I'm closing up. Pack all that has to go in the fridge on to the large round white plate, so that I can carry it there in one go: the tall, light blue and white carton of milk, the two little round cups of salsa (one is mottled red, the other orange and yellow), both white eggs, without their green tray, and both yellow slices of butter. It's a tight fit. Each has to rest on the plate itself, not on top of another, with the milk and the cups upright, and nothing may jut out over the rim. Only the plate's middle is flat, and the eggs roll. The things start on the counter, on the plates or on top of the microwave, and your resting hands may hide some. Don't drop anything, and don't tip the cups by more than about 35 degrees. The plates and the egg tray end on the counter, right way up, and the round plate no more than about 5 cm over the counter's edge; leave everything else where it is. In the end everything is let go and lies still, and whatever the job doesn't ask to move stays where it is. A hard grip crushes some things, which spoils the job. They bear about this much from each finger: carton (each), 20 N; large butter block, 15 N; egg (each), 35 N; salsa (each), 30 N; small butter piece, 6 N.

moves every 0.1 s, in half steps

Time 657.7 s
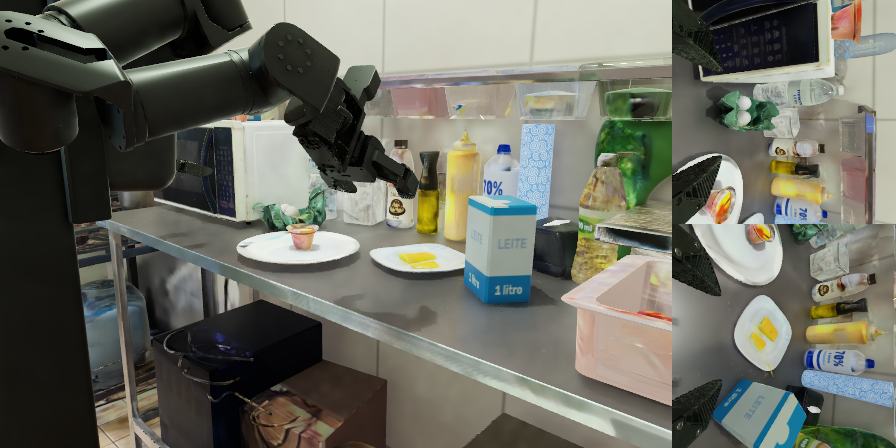C513 R524538464541559570586502449095e426495376 L426536564578526557559502419095e317485474

L522512495491502511500
L541524489485502524500
R509510521490490501500e571494467 L561514486483504526500e487562574
R515522542482480502500e634506457 L567516486481506527500e506602598
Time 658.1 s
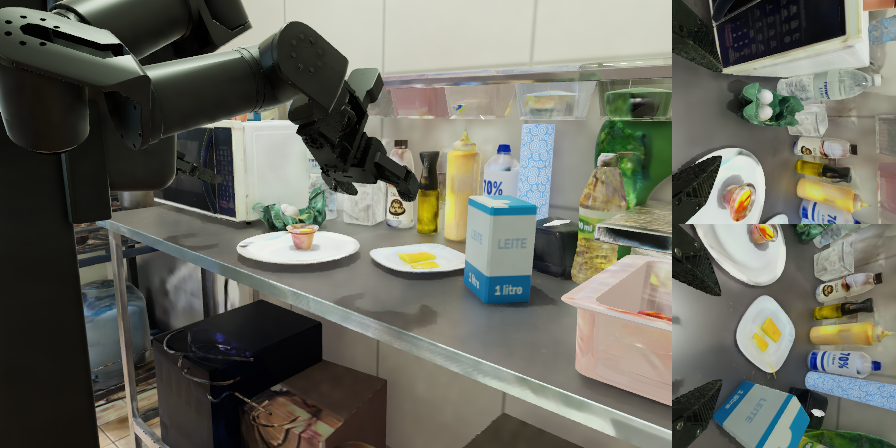C513 R524540466537562569587501451095e434496374 L432544561571548552558502419095e318494482

R521522558476468499500 L572512483483508526500
R524522566476468499500 L573508489483506524500
R529518569476468499500 L579506488483506524500e675678609
R529518571476468499500 L580504498491508523500e688644616
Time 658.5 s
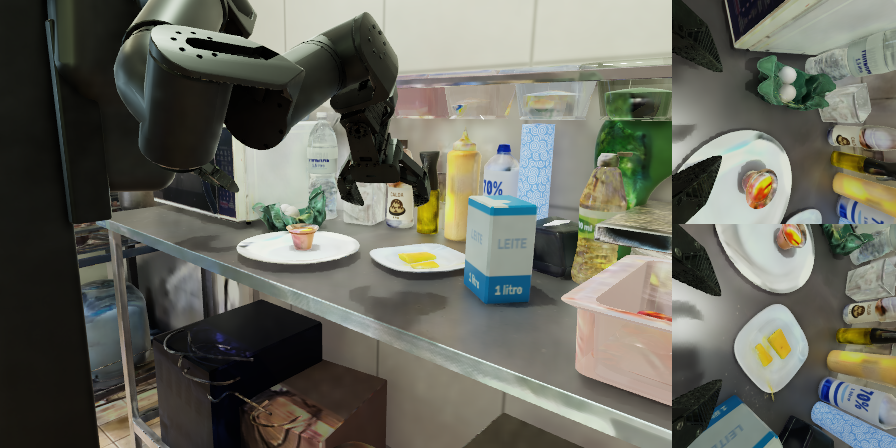C513 R528547477522575562596496471095e468499373 L443551556561568541555501416095e335520500

R524506545488480497500 L563490502494504513500e635586616
R523506543488480497500 L555500503492504519500e626558640
R522526546478474503500e639456545 L560510497487504528500e600526689
R537526554474470499500e659430561 L573516485484506530500e565470782
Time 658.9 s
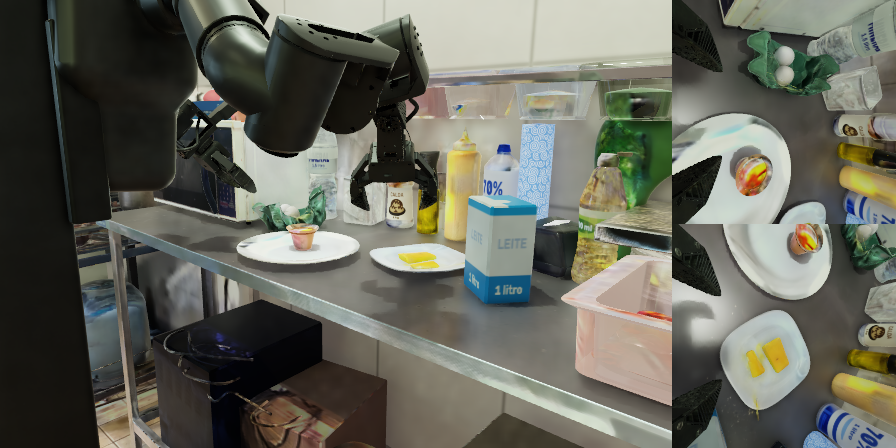C513 R531552486510583555599496488095e493494381 L454550553558573535553498415095e352528520

R548526548473470497500 L574524479480506537500e563406845
R550526542473470497500 L552544481484504546500e584368822
R553526536473472497500 L532558494490500550500e607362747
R555522536477474497500 L530548500495498541500e613384663
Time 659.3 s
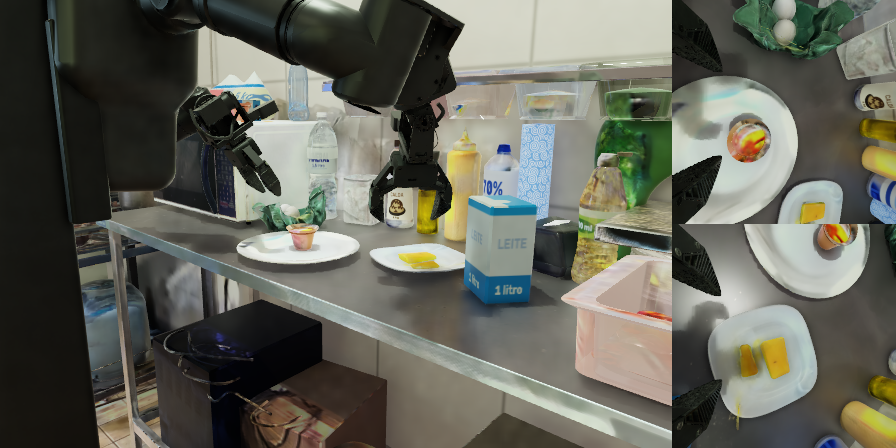C513 R538560493499592539599497509095e514484396 L467555544545587521550495413095e365515562

R551520534482476498500 L538530501499498528500e609414597
R532506528492488499500 L529508507503500512500
R523504519494492499500 L527502491501502506500
R518512512492490501500 L526506485497502506500
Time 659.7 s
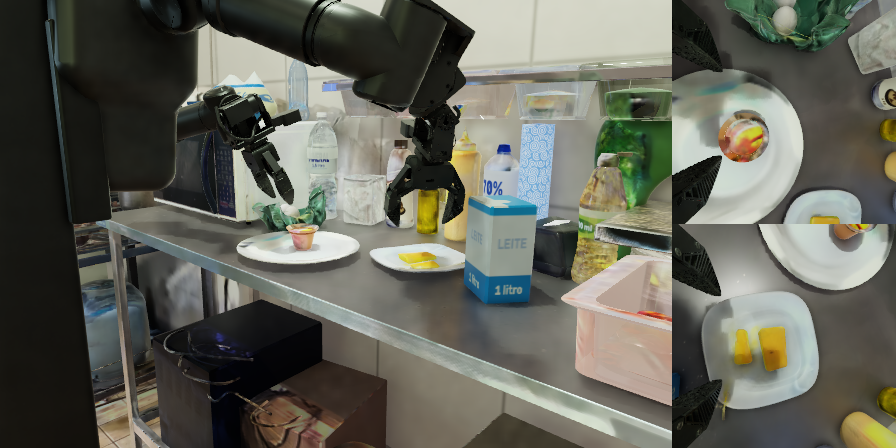C513 R545563497496595531598498520095e520484406 L473558543535591520550500414095e379505573

R515514510492490501500 L530504482497502506500
R513510510494494501500 L523504487e540474515
R511508509496494500500 L519502492499500504500
R507506507 L515502494
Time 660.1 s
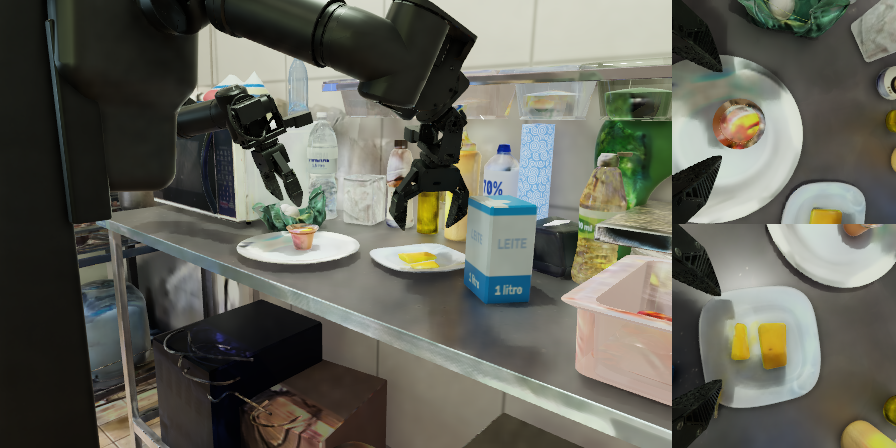C513 R547565498494596527597499525095e522484410 L477559540532593518550500413095e387502575

R506504503498496500500 L513502494
R504504503496496500500 L509502493500502502500e522470515
R506506503 L509502495e525460521
R505504505498498500500 L509500505502500502500
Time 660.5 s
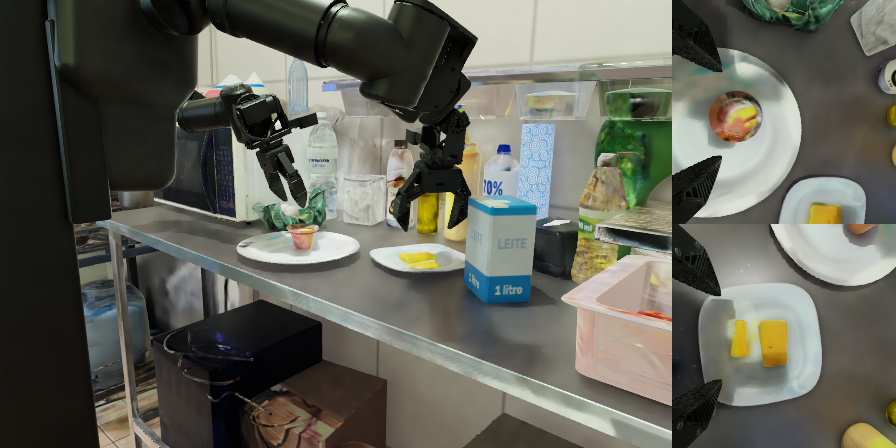C513 R548566498494597525596500527095e522484412 L479559539531593518550500413095e391498577

R504504503498496500500 L508502499499500504500
R502504504 L507502495e517474510
L504500500e512474513
L501498506
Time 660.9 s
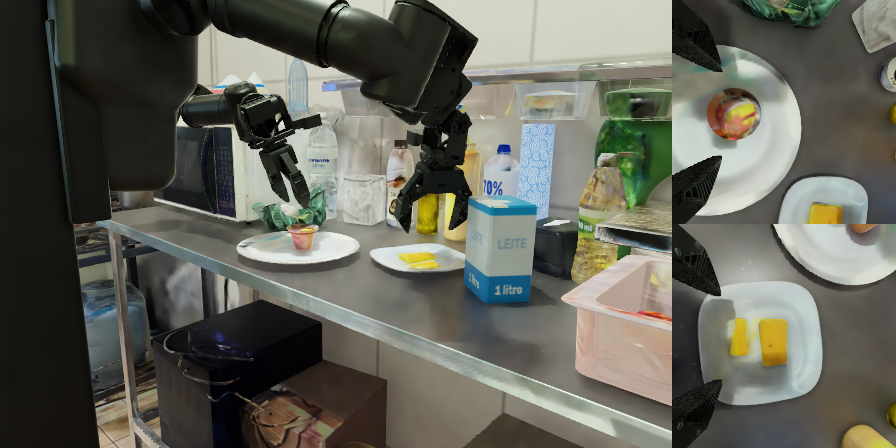C513 R549566499493597524596500528095e522484413 L480560538530594517550500413095e394494578

hold
hold
hold
L504518501
L511536505
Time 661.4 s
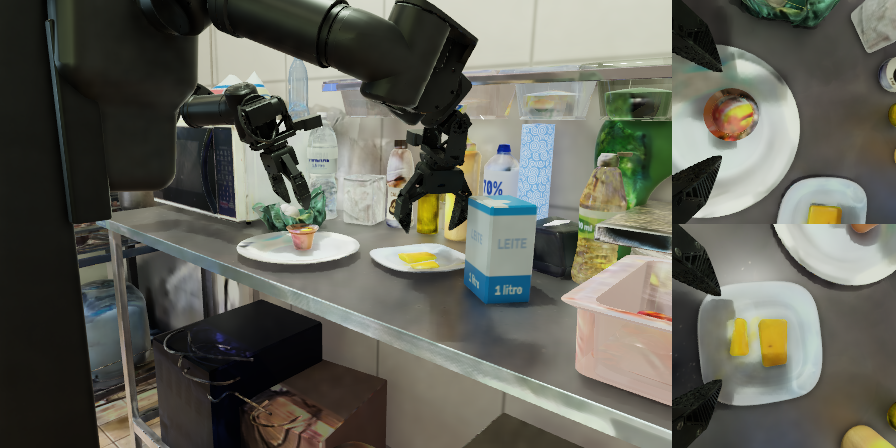C513 R549566499493597524596500528095e522484413 L482562539530594517550500413095e394494578

L511552505
L510554503e514500496
L504536501e512490503
L507524507
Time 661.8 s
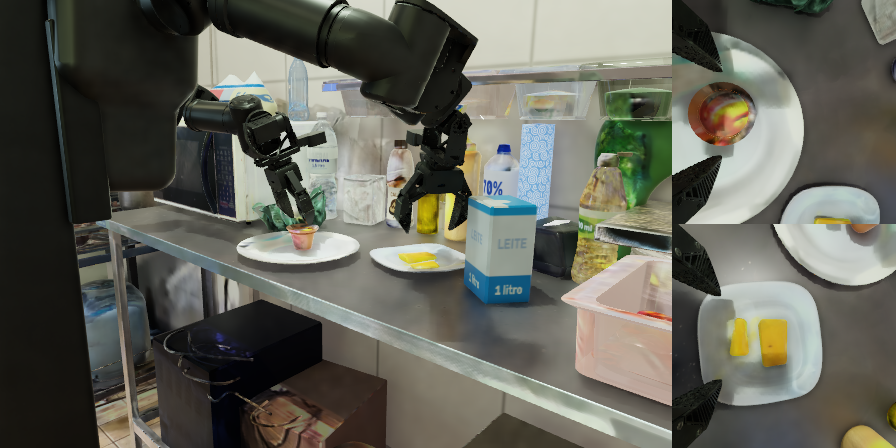C513 R549567499493597524596500528095e522484413 L483570540530594517550500413095e396495577

L511526507
L506522503
L502514500
L502510500
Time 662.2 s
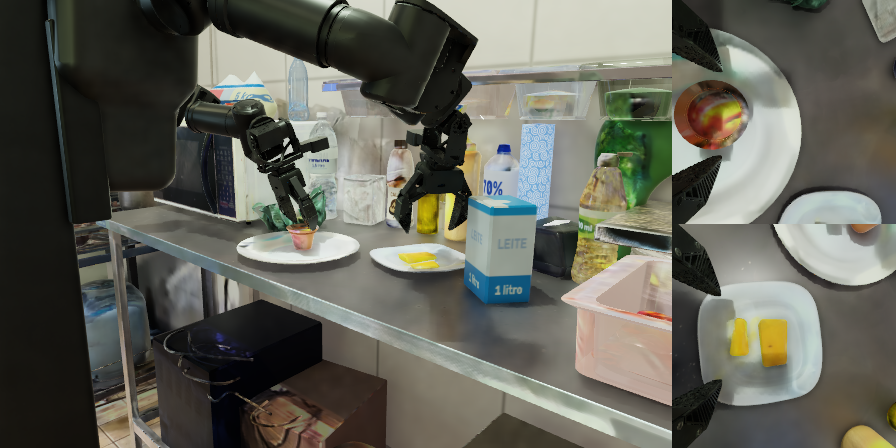C513 R549567499493597524596500528095e522484413 L485573541530594517550500413095e397495577

L500508498500500500475e507488505
L498506498500500500475e507484507
L500500500502502500478
L502500500502502500489
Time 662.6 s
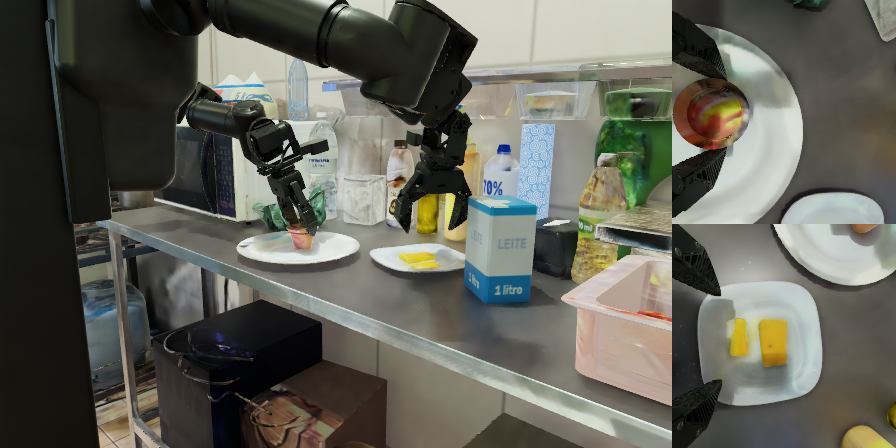C513 R549567499493597524596500528095e522484413 L484574541530594517550500413078e398493577

L502500500500500500492
L500500500500500500492
L500490500500500500492
L500480500e505480509
L502472502e507474511
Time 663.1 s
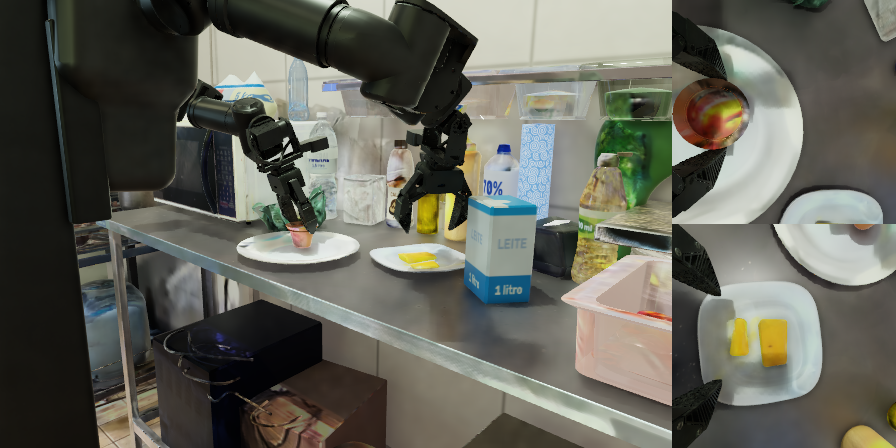C513 R549567499493597524596500528095e522484413 L484572540530594517550500413078e398492578

L502472504
L502484504
L502492502
L502496502
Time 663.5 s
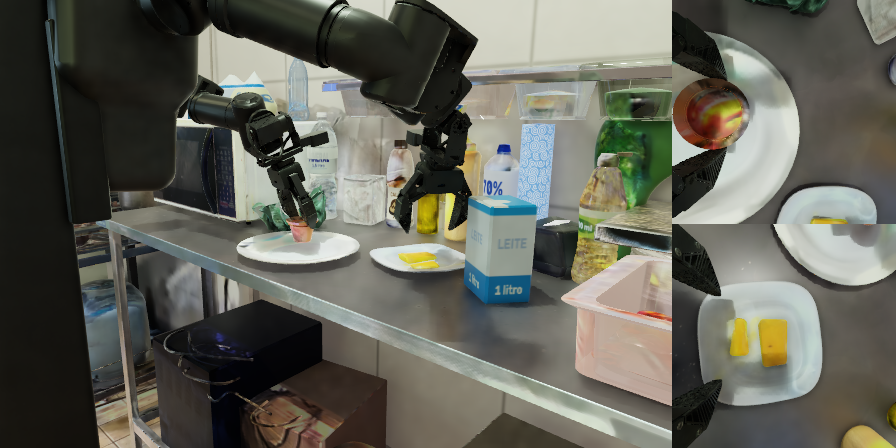C513 R549567499493597524596500528095e522484413 L484569540530594517549500413078e398490579

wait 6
L479500495500498500490
L456498489500494500490
L445502483
L447504480498496500490
